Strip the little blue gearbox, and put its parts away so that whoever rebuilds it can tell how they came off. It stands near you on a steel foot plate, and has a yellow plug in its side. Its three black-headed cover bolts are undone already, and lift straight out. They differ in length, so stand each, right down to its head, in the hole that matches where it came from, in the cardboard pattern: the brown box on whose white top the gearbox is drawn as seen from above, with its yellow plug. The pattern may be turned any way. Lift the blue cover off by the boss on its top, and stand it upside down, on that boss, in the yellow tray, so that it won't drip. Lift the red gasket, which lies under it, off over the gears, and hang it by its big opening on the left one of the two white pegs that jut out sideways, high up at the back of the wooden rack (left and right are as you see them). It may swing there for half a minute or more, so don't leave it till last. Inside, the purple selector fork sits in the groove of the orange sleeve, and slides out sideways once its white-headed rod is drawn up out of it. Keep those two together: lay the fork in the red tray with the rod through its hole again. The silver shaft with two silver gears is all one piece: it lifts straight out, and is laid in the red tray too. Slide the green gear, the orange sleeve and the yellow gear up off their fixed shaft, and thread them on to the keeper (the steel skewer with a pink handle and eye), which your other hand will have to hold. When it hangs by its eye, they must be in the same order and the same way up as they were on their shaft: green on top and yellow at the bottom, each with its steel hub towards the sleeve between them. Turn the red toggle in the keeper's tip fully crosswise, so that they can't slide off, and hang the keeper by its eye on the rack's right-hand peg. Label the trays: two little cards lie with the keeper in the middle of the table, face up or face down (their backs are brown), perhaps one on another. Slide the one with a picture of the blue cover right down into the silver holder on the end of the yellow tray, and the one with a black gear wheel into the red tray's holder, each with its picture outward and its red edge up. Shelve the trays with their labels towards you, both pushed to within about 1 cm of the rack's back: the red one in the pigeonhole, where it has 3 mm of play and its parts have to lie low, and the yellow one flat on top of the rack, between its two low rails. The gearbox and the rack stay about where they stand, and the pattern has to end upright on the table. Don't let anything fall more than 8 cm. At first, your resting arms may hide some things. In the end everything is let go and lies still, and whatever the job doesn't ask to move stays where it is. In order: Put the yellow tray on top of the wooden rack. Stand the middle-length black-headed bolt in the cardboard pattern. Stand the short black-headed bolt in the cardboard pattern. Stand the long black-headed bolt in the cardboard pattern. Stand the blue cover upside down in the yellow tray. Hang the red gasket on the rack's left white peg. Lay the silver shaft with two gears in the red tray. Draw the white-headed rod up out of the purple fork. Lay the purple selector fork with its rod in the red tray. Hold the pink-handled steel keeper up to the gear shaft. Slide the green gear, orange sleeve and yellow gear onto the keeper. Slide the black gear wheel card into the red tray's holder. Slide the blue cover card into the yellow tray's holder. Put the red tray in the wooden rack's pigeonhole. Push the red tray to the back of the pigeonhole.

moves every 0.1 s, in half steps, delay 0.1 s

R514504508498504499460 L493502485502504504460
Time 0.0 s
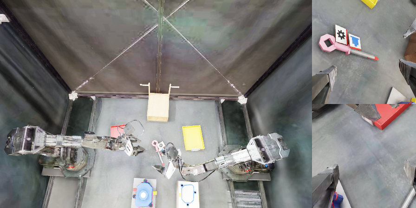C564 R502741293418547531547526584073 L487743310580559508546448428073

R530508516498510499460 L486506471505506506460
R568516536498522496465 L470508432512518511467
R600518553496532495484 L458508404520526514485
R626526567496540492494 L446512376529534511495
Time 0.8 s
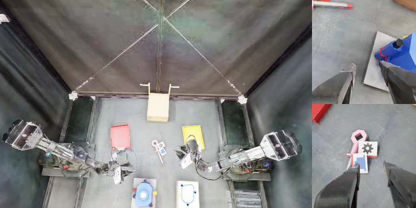C564 R534750309437555555575522562025 L473749276574567501525473407028

R651540577504554483500 L439516361547552475500
R654542577508560479500 L467524384538546473500
R656542581508564474500 L495530406528536474500
R631554568508556474500 L520526455516518484500
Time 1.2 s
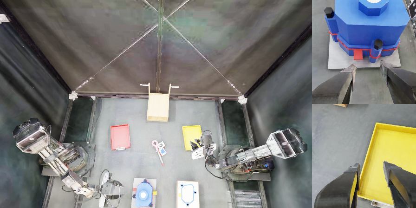C564 R559756322464558573593512536025 L464753252581558492493496400028

R606564555509548477500 L528516478509508491500
R564558531507530483500 L525502493
R534546517505514489500 L518494498
R514524508502504494500 L513490499
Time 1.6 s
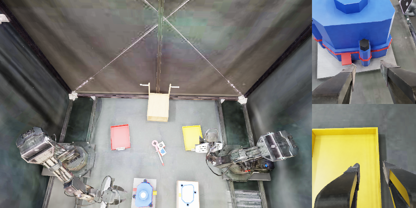C564 R574766330490558581599501512025 L465757248583555490486502401028

R511512505 L512490501
R510504507 L512490501
R510504507 L512490501
R511502508 L509492501
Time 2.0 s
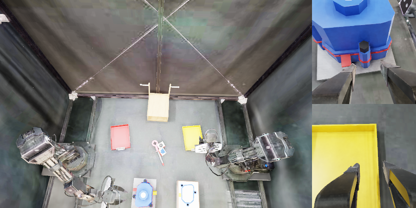C564 R575768330490558581599500512025 L466757248583555490487502401028

R511504505 L504494501
R509502504
R505500503
R503500502
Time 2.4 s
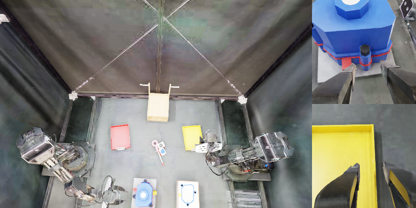C564 R576768330491558581599499511025 L467756248584554490487502401028

hold
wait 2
R502506494500502503500
R507514490
R505518486502502501500
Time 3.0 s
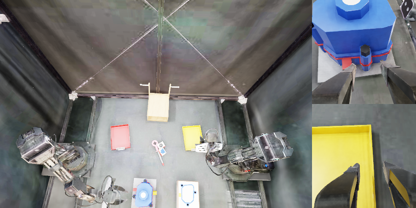C564 R576769331493557582600500509025 L467756248584554491488502401028

R504518483502502501500
R503524490
R502528494
R500530497
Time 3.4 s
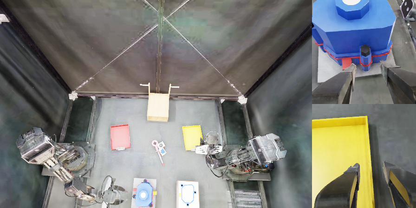C564 R577773329494556582600501507025 L467756248584554491488502401028

R498530496
R498518496
R500508497
R500502497
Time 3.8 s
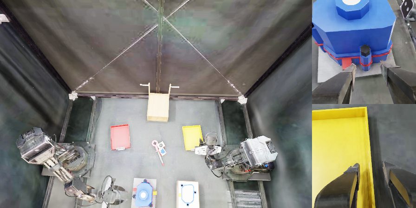C564 R577777329494556582600500507025 L467756248584554491488502401028

R498502496
hold
hold
hold
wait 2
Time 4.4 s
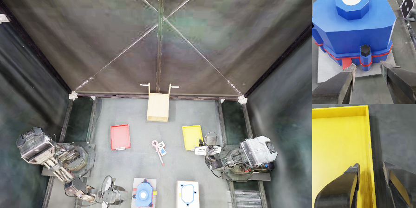C564 R577777329493557582600500508025 L467756248584554491488502401028

hold
R502500501500502500475
R500500500500500500475
R500500500500500500489
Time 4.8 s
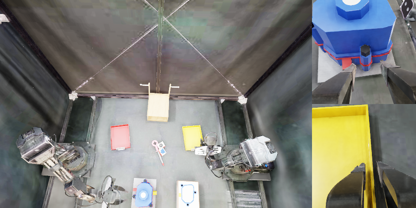C564 R577777328494557582600500507007 L467756248584554491488502401028

hold
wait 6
R500484500
R500466500
R492438504498504506499
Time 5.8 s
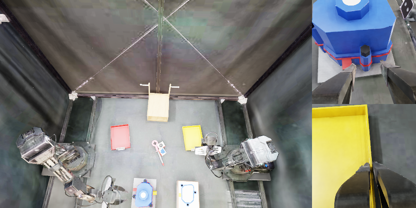C564 R577776328494557582600500507002 L467756248584554491488502401028

R485418507498506513499
R466406520496512527499
R445402530495518538499
R424412542498520530499
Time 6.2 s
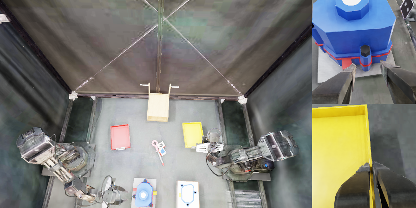C564 R574763330491558581599509504002 L467756248584554491488502401028

R412422548500518517499
R399442556502514501499
R393460561503512490499
R387472562502508487499
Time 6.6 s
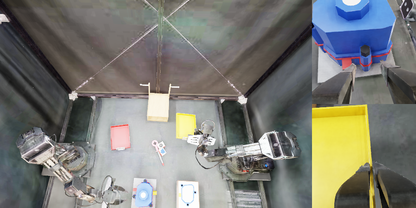C564 R560752338496558582599515494002 L467756248584554491488502401028

R386476564502506487499
R385476566501502488499
R387476567500500490499
R390476569502498494499
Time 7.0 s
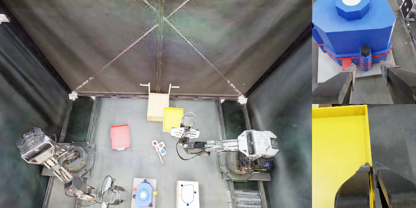C564 R542750347504557582600503493002 L467756248584554490488502401028

R394476570502498497499
R413484571
R432490575503500502499
R455492564
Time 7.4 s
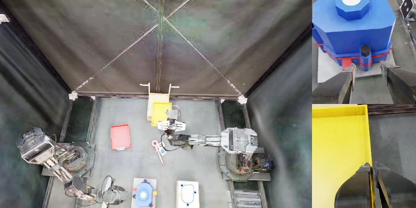C564 R526751357507557582600497494002 L467756248584554490488502401028

R466488552503500507499
R474480533503498507499
R481474521504498508499
R485472514504498508499
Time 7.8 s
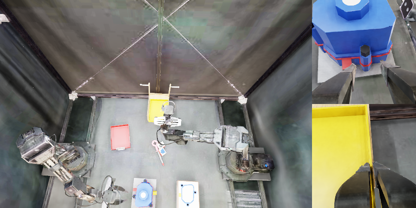C564 R523753364508558581600496493002 L467756248584554490488502401028

R485470514504498508499
R486472512503498507499
R488472514503500507499
R492476511504500505499
R494480508
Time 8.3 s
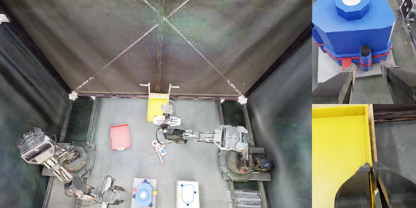C564 R521752365507557582600497494002 L467756248584554490488502401028

R497486505
R499488502
R502492501
R500494500
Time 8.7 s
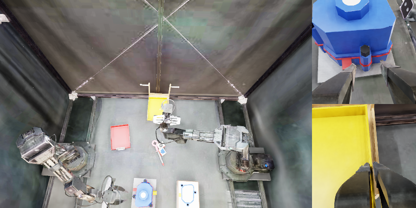C564 R521751365506557582600498494002 L467756248584554490488502401028

hold
hold
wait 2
R504506508504500501499
R506510516507500500499
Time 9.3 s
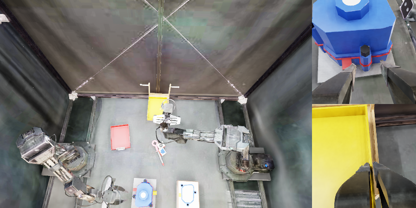C564 R521750365505556583600499494002 L467756248584554490488502401028

R513520524509500501499
R516530526508500499499
R514534522
R512536518
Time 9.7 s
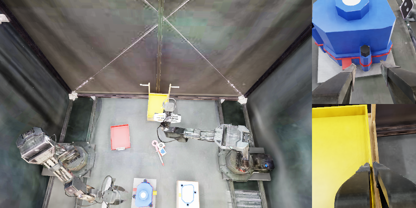C564 R521749370504551586600502494002 L467756248584554490488502401028

R509532509
R506528502
R507526497
R507526497
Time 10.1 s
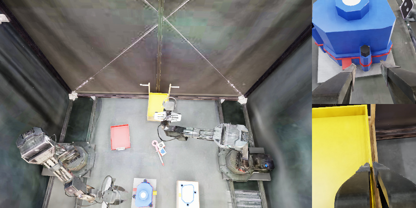C564 R522751372504551586600501495002 L467756248584554490488502401028

R507524497
R505526496
R506520499
R504512498
R503506500
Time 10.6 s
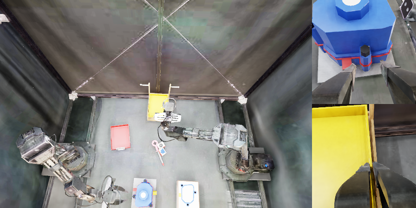C564 R522753372505551586600500495002 L467756248584554490488502401028

hold
hold
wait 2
R500500503496502499499
R499500502492502501499
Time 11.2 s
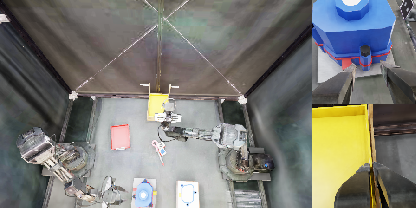C564 R523754371505552585600499494002 L467756248584554490488502401028

R498498503489504502499
R495492507489504502499
R496490512492502501499
R495492514
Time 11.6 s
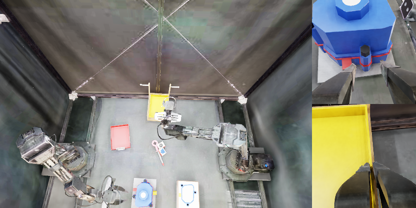C564 R523755371507557582600498492002 L467756248584554490488502401028

R497492518
R498500516
R499504509
R497506505
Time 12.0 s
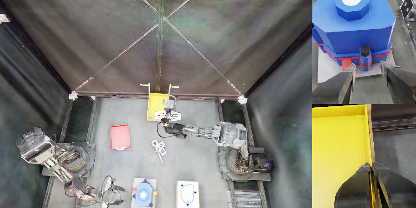C564 R523755373507558581600499492002 L467756248584554490488502401028

R497504505
R500500500
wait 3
R500500500500500500519 L510506500
R500500500500500500519 L520512502498500499500
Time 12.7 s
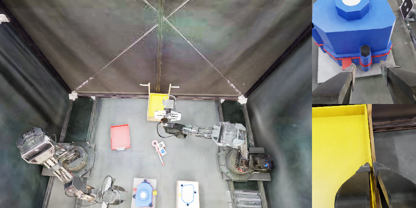C564 R523756373507558581600499493004 L467756248584553490487502401028

R499482492500500500513 L537524499
R497464483 L547534499497500500500
R495448477 L540530499
R490434473 L530524499
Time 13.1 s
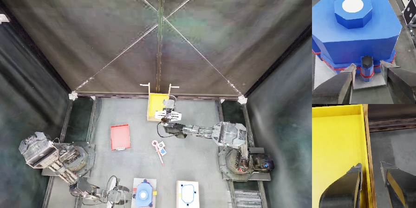C564 R524754373509558581600497491020 L473759248585552489488500401028

R486448478 L514514498
R486464485 L507510497
R489478492 L502508501
R489478495 L502506501
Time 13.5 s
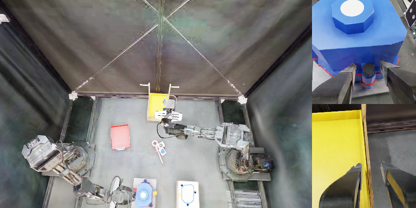C564 R524750370509558581600497491020 L476761247585552489487500401028

R489478495 L500506500
R487478494 L500506500
R491484496 L499504502
R493492495
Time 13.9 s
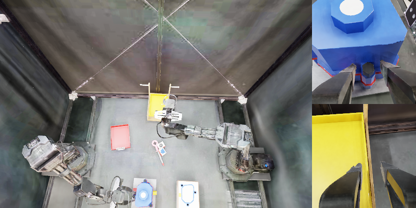C564 R523748370508558581600498491020 L476761247584553489487500401028

R498496499
R498498499
hold
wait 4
L502500501500500500473
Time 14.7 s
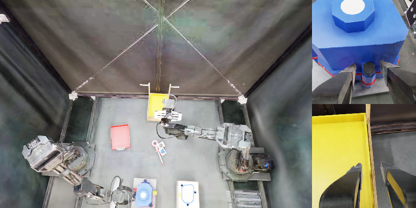C564 R523747370507558581600499492020 L476761247584553489487500401028

L502502501500498500473
L500500500500500500486
L500500500500500500489
L500500500500500500489
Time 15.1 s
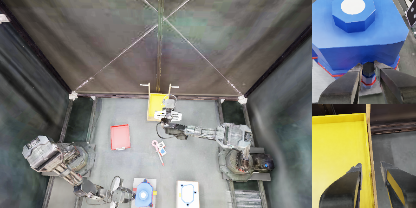C564 R523747370507558581600499492020 L476761247584553489488500401012

L500500500500500500489
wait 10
L500482500
L500462500
L500416500
L500378500
L500366497
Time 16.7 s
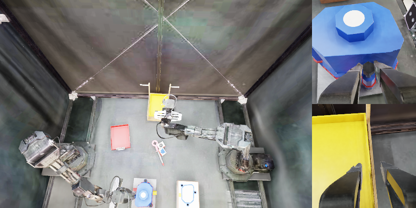C564 R523747370507558581600499492020 L476754247583554490487503401013

L501372498492496497490
L500406497493498500490
L498432496493498500490
L513460495496496499490
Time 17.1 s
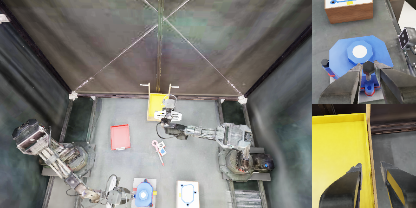C564 R523747370507558581600499492020 L476736248584554491488502401012

L531474495498494499490
L574480496500490500490
L609484499502484501490
L641486502502482501490
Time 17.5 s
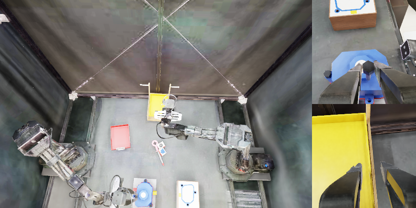C564 R523747370507558581600499492020 L484732247584555495494501400012

L656486500500484500490
L662494499498486499490
L663498498498488499490
L660508496498490499490
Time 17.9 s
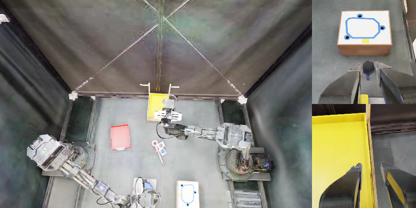C564 R523747370507558581600499492020 L511733248583556505505503400012

L658516494498492499490
L657522493497494498490
L657524496496496495490
L627532504496498492490
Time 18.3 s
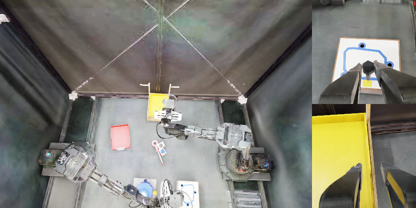C564 R523747370507558581600499492020 L539740247581557510510503401012

L598538513494498491490
L556522510497502490490
L529508508497502493490
L513484499497502493490
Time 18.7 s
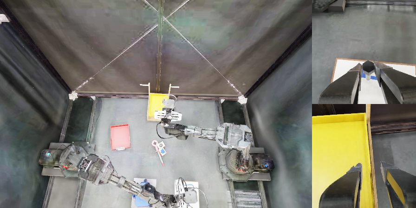C564 R523747370507558581600499492020 L554751251581557511512502401012

L507474493497502493490
L507468490497502493490
L507468490497504493490
L506468492497504493490
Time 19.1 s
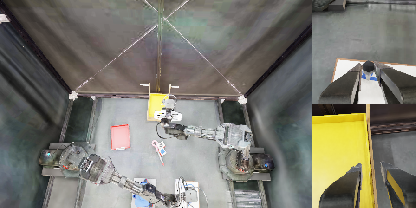C564 R523747370507558581600499492020 L554752251582557511512502401012

L506468492497502493490
L503472495499502494490
L504472498
L501476496
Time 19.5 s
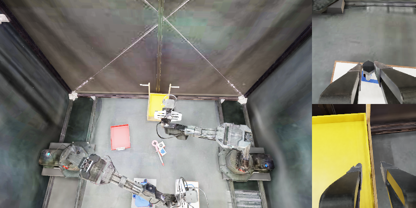C564 R523747370507558581600499492020 L555752250582556510511502401012

L501478496
L500480497
L500484497
L500492500
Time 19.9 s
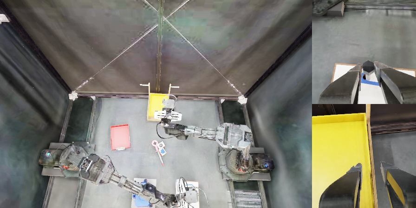C564 R523747370507558581600499492020 L555750250583555510511501401012

hold
hold
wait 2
L504510505
L507518510
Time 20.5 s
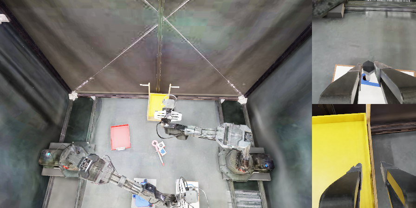C564 R523747370507558581600499492020 L555749250583554510511501401012

L509526511
L508534516
L505536513
L503538510
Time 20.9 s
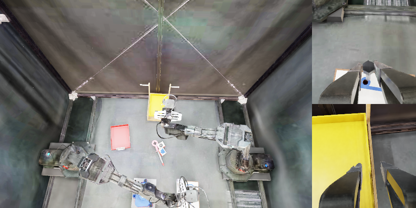C564 R523747370507558581600499492020 L556748251585553509510500401012

L500540507
L498542506501498506490
L499540504
L498540506503500507490
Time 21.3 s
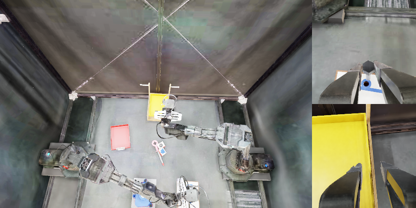C564 R523747370507558581600499492020 L557748251585552509511499401012

L498534506
L498522506
L498516503
L497510500
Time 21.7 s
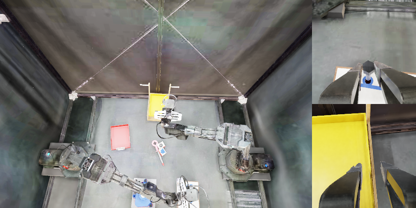C564 R523747370507558581600499492020 L557751251584554509511500401012

L499506502
hold
hold
hold
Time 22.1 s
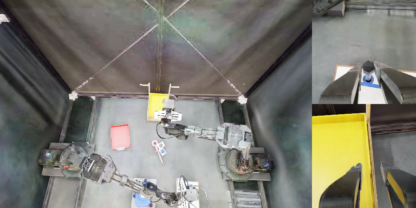C564 R523747370507558581600499492020 L556753252583554509511500401012

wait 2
L498498499
L496500499
L497496500
L498494499
L498496499
L498498499
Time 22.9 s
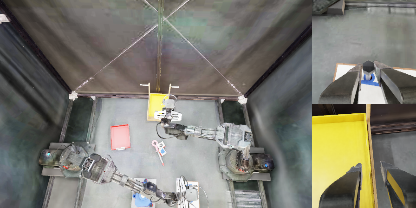C564 R523747370507558581600499492020 L556753252583555509510501401012

L498500499
L498502499
L498506499
L500508500
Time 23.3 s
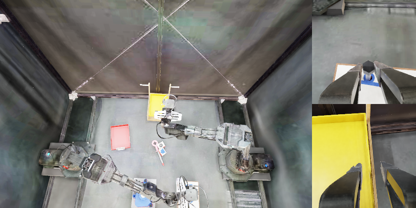C564 R523747370507558581600499492020 L556753252583554509510501401012

L498514499
L498520499
L498518499
L498518499
